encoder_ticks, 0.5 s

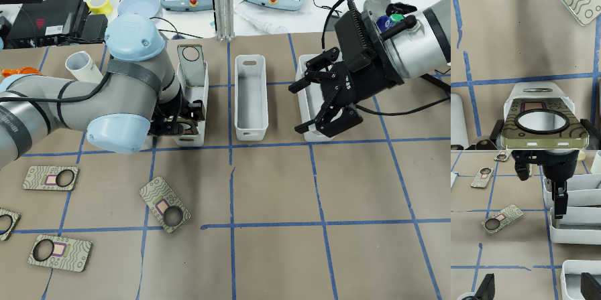R joints 81 -92 105 -95 -46 -103, 481 -127 301, 0 71 -71, 100 0 0, 87. L joints -102 -107 -102 -53 92 -189, 560 123 143, 13 -1 -99, 5 100 0, 78. Camera 224 -14 693, 42 4 -91, -2 -100 -5
2970,997,3246,968,1520,874,87,883,834,888,1442,3090,-104,78

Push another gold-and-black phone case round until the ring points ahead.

2970,998,3246,968,1520,874,88,883,868,924,1372,3091,-104,88
